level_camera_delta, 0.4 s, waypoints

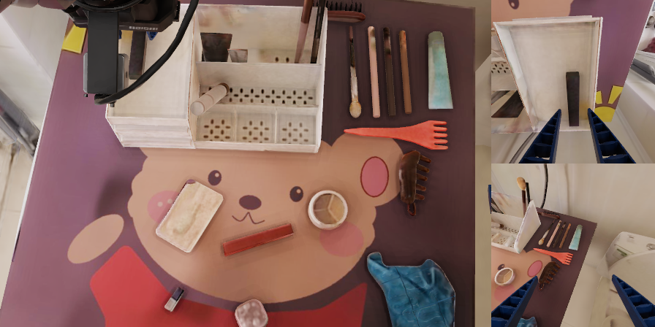R 315 632 179, -19 59 78, 96 -4 26, 101. L -135 667 382, 0 100 10, -100 0 5, 35. Camera 802, 0 95 30, 100 0 0

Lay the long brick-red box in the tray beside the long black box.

L496482503500499500566
